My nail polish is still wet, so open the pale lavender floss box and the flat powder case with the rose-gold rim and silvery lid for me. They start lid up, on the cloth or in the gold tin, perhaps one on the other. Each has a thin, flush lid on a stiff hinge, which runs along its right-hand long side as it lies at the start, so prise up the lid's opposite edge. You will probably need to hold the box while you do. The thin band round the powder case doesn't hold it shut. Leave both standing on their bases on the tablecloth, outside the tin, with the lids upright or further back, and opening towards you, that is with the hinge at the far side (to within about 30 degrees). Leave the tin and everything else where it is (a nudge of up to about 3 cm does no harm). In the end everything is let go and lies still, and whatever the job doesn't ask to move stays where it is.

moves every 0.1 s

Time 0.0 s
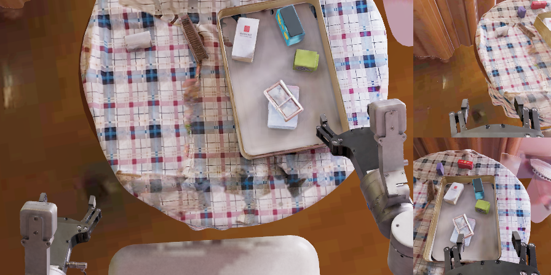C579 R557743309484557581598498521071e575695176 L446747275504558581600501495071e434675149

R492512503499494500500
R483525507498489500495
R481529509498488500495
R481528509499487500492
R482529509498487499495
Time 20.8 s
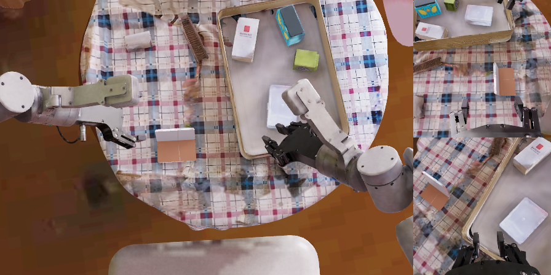C579 R530769306451577541575513565027e596699208 L472761311567574508511501401070e406686235

R506503504495515493500 L500502498
R506503503494516493500 L500501499
R506503503494516492500 L500501499e497496503
R502500503497509496500 Le497495503
R501500504497508497500 L498501500
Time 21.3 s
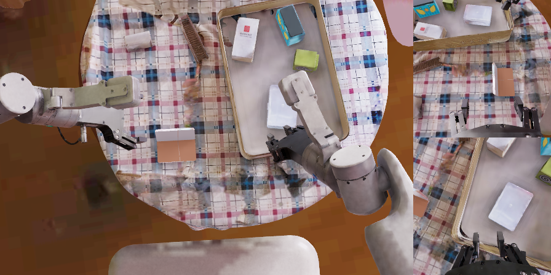C579 R533771306469585542588508547027e585703205 L472762311567574507511500401070e405685236

R506502504496510495500
R503502504497510495500
R505503503496510495500
R504503503496510495500
R504503504496510495500
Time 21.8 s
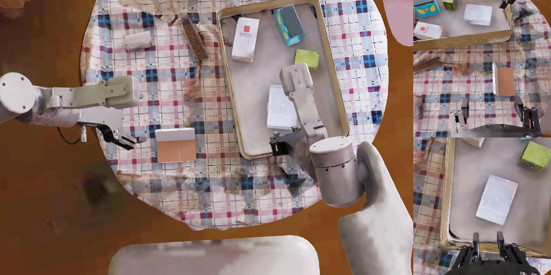C579 R536773307488591538596501529027e572707206 L472762311567574507511500401070e405685236

R501502503497507498500e488502505
R500499503e500500504
R502499502
hold
hold
R500512500499502499500
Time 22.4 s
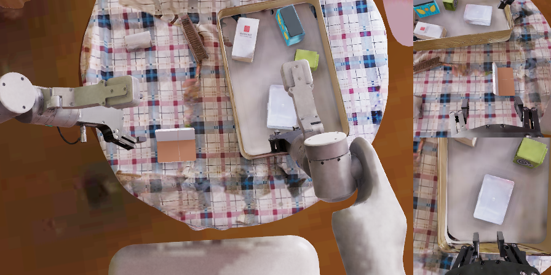C579 R537774307491592537597500524027e569707208 L472762311567574507511500401070e405685236

R500524500497504499500
R500528500495505499500
R501523502496505499500
R500514502497503499500e500501510
R501508506507501501500e516499498
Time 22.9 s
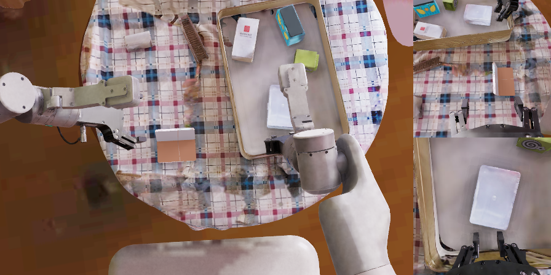C579 R537785308494594535598500518027e565708210 L472762311567574507511500401070e405685236

R502505512516500503500
R502506505516500503500
R501504505513500503500
R501505503510499502500
R502504504509499502500e512497495
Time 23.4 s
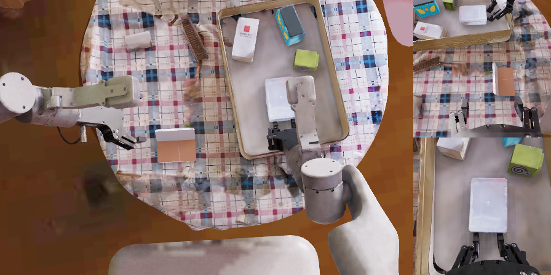C579 R537786314490581558598500518027e572706204 L472762311567574507511500401070e405685236

R501503503510500502500e512497496
R501503504510500502500
R501504501506500501500
R501503499502500500514
R500501498501500500514
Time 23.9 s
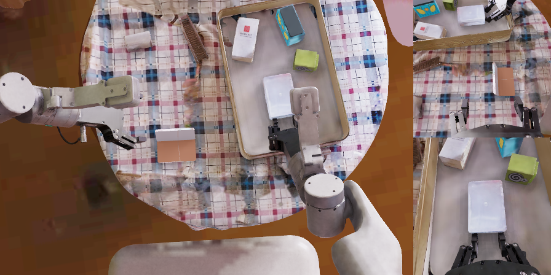C579 R538786315488573567598500518035e576706203 L472762311567574507511500401070e405685236

R500501498500500500540
R500501498500500500532
R500501499500500500521
R500501499500500500505
hold
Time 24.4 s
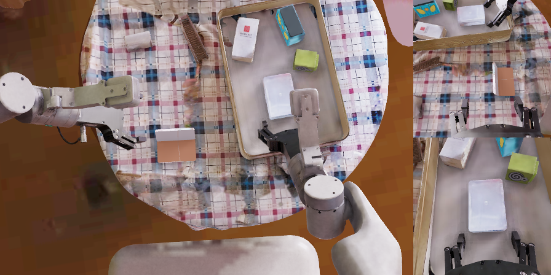C579 R538786315488573567598500518070e576706203 L472762311567574507511500401070e405685236

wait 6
R499500503
R498500506
R498499508
R498499505
R499499503500501501468
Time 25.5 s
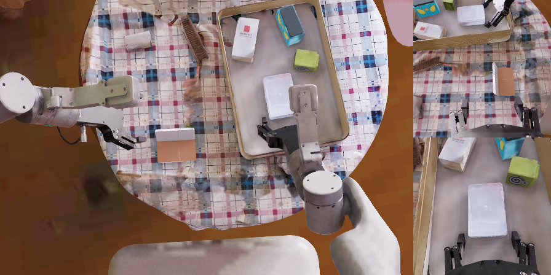C579 R537786317488573567598500517065e575706204 L472762311567574507511500401070e405685236

R499500501500501501468
R500500501500500500478
R500500500499500500486
R500500500499500500486
R500500500500500500486
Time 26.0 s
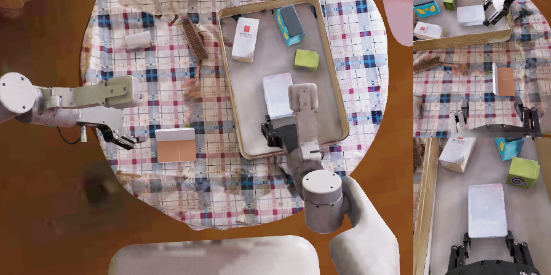C579 R537786317488573567599500517053e575706204 L472762311567574507511500401070e405685236

hold
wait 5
R500485500
R500470500
R500472502
R500481501501494501490
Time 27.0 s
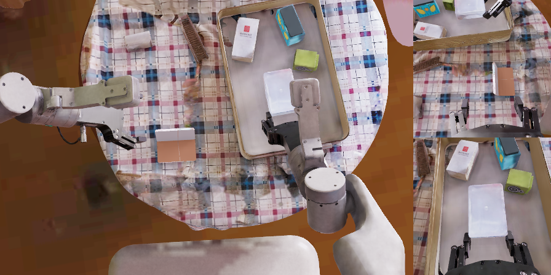C579 R537778317487573567598500519053e577705202 L472762311567574507511500401070e405685236

R500484499500487500490
R500487500500482499490
R498492500501481500490
R500494500501481500490
R500495500501480500490
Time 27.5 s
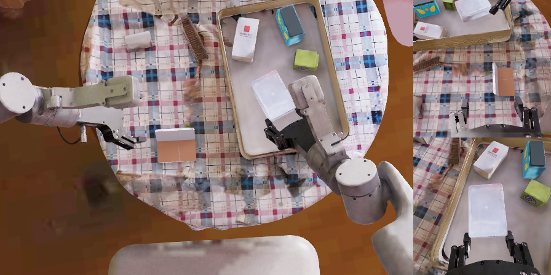C579 R535774315465573559587501550053e593700207 L472762311567574507511500401070e405685236

R500496501501480499490
R501497500501481499490
R500496500501481499490
R500496500500481499490
R500496501501482499490 L515499500499501499500
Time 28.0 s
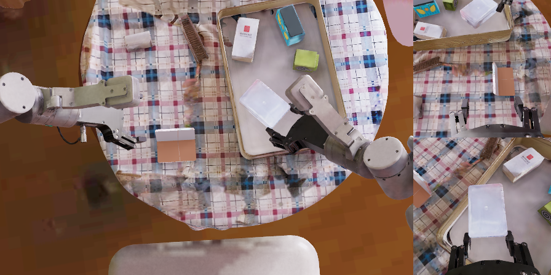C579 R534773313447573543564501577053e604694218 L473762311567574507511500401070e406685236

R501496502501483499490 L530498500498502499500
R500497502500488500490 L528498500
R500496503501488500490 L528497500498501498500
R499497500501485500490 L533497501497501498500
R501497502501489499490 L529497500
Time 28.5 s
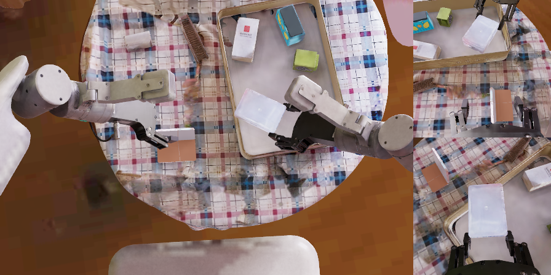C579 R534772312438573529542500591053e607691227 L487761310569573503509496400070e412688241

R500497502501488499490 L528497500498502499500
R498497499500484500490 L532498501498502499500
R501497503500489500490 L528497501
R501496503501488500490 L527500500498501499500
R499497499501484500490 L531501501497501498500
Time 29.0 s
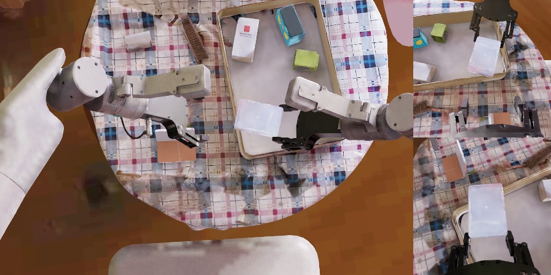C579 R534771310433573512519501598053e606689235 L501760310570571499506492401070e419690245

R499497503501489500490 L525500500
R498496503500490500490 L520501500498501499500
R498497500500488500490 L520503501
R498497502501489500490 L522503500498502499500
R499498502501493500490 L512503500
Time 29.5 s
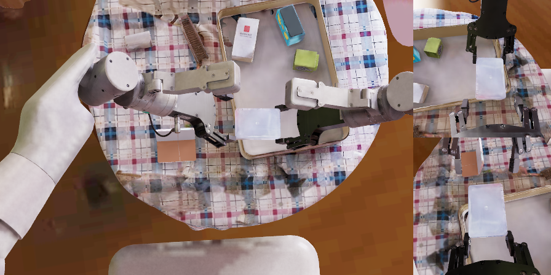C579 R534771310432573499499500600053e604688242 L512761310571570495504489401070e426691249

R499498502 L510502500
R499498502 L510502500499501499500
R499499501 L511502500
L508502500
L508502500
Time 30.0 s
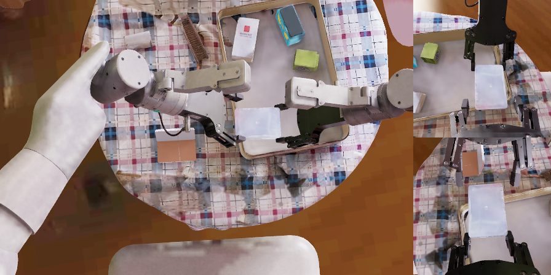C579 R534770310432573499498500600053e603688243 L516762311572569494503487401070e430692251

R499499501 L507502500499500500500
L507502500
L507502500499501499500
L505501500
Re503496503 L503500499
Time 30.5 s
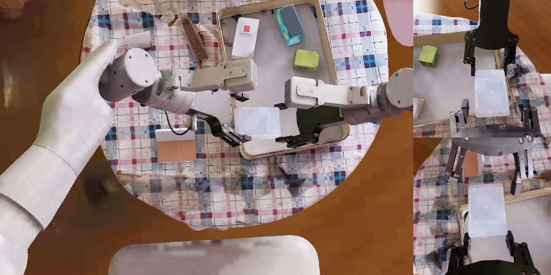C579 R533770310432573498497500600053e603688243 L518763311572569492503486401070e433692252

Re503496503 L502499499
hold
hold
hold
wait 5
L503506499
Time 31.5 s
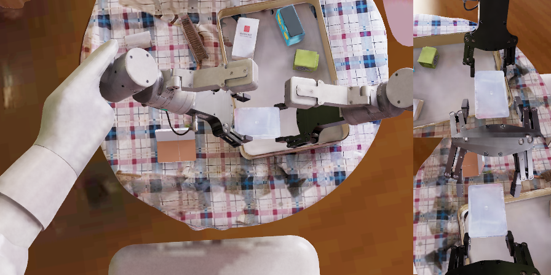C579 R533770311432573498497500600053e604687244 L519763311572568492502486401070e433692252

L505511498
L506515498
L506516498
L503510503
L500504508
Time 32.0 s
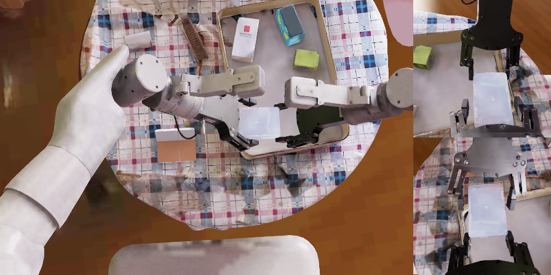C579 R533770311432573498497500600053e604687244 L522768310573568492502486401070e438692253

L498500512
L498500512
L498500508
R499500498 L498500506
R499500497 L497498505
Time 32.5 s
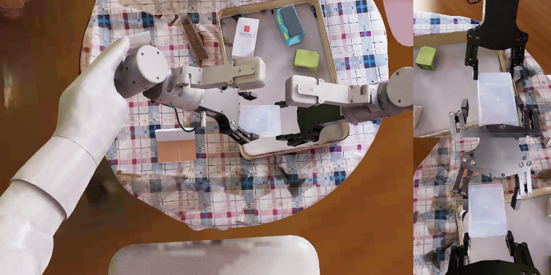C579 R534770311432573499498499600053e604687244 L522768313573568491501485401071e440691255

R499500497 L497496505
R499500497 L498494505
R500501497 L498493505
R500502497 L499491506502499500500
R500502497 L498489506503499500500
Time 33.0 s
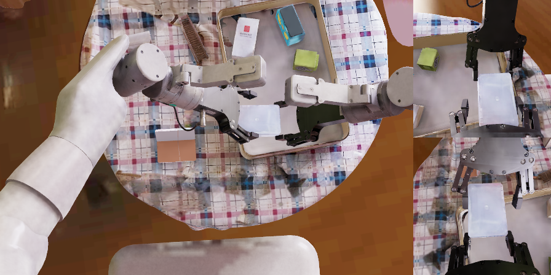C579 R533770311432573499498499600053e604687244 L522766313572569491501486401071e438691255

R500502497 L498486507507499500500
R500502498 L498484508510499500500
R500502498 L498484510510499500500
R500501497 L497484512509499500500
R499501498 L497486515507498501500e490494502
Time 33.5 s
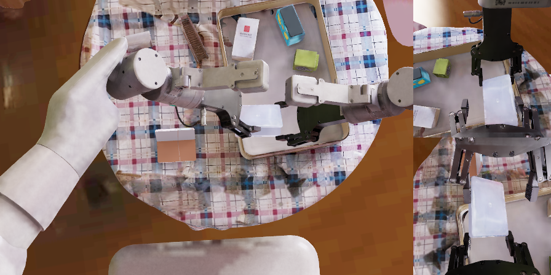C579 R534770311432573499498499600053e604687244 L522758315572569500501499400071e432691253

R499501498 L496487517506498501500
R499501498 L495489520505499501500
R498500498 L495492521504499501500
R498500498 L495496521
R498500499 L495499518
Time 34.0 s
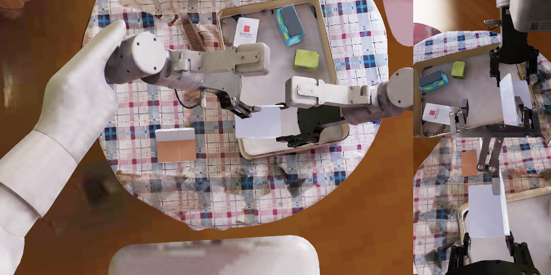C579 R534770311432573499498500600053e604687244 L522754323572569505502505400071e433688256

L496499514
L497500512
L498501510
L498501510
L498501509
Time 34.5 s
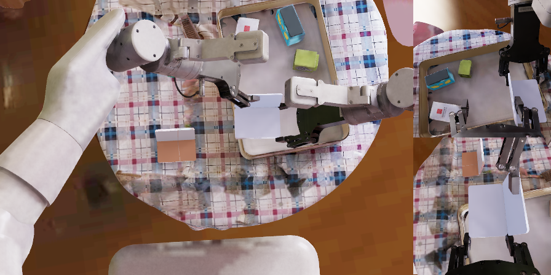C579 R533770311432573498498500600053e604687244 L521754327572569505502505400071e436687259

L498501508
L498501508
L498501507
L498501505
L498500503
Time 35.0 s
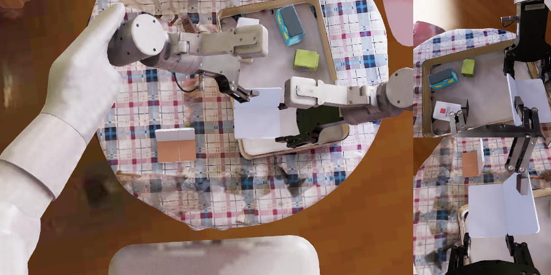C579 R533770311432573498497500600053e604687244 L521755330572569505502505400071e437686260

L498500503
L499500502
L499500502
L498500502
L499500502
L499500502
L498500502
L499500502
L499500502
L498500502
L499500502
L490489497500499501500
L481479492500498501500
L472480490500498501500
L469486489499498501500
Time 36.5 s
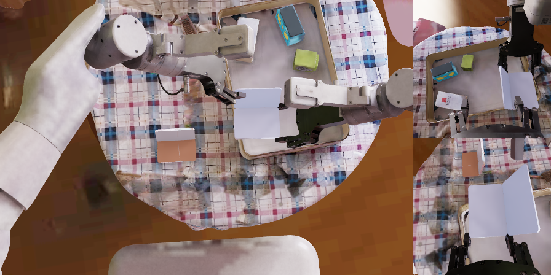C579 R533770310432573498497500600053e603687244 L513748327571570506504504400071e428685256

L474491492
R487500506500502500490 L473496492500498501500
R473500513500503500490 L468500489499498502500
R468500514500502500490 L466502489
R470500515500503500490 L467503490499498501500
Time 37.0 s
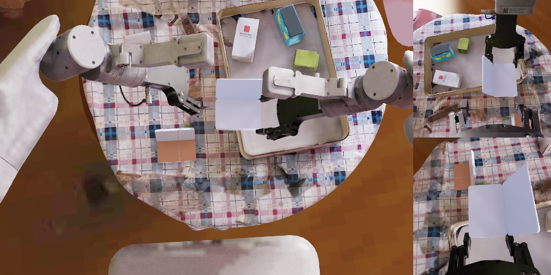C579 R524771315432573501501500600053e598689247 L498747322569572507507503400071e416684250

R470500516500503500490 L466504489
R470500515500503500490 L466505488500498501500
R470501515501503500490 L466505488500498502500
R470502514500503500490 L466505488
R470502513500503500490 L466505489499498501500
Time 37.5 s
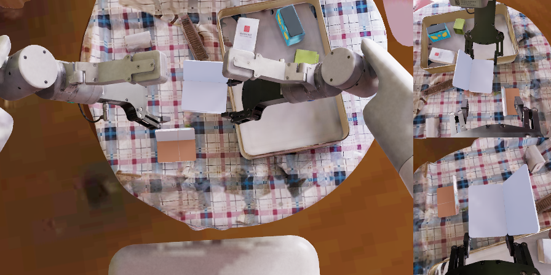C579 R509771323432573505507500600053e587692253 L482749316567573508509502400071e406682241

R472505512 L465506488
R474509509500503500490 L465505488499498501500
R476510507500503500490 L465505488
R479513503500503499490 L466505488499499502500
R481516502500503499490 L465505488499498502500
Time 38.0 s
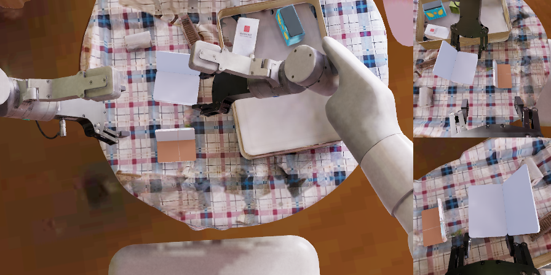C579 R496777327432573508512500599053e576693257 L464751310566575508512501401071e398678234

R483518500500503500490 L466504489
R488514500 L469505489500498501500
R493511499 L473505491
R496508501 L478504493499499502500
R497507500 L482503495
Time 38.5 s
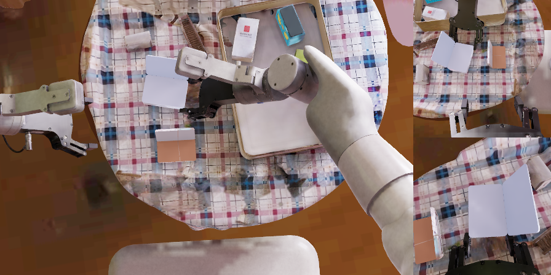C579 R491783327432573510514500599053e568694258 L452753306564576509514500401071e394675228

R498505501 L486502497
R498504501 L488502497
R498503501500501500490 L490501497
R499504500 L493501499
R500506500 L496501500
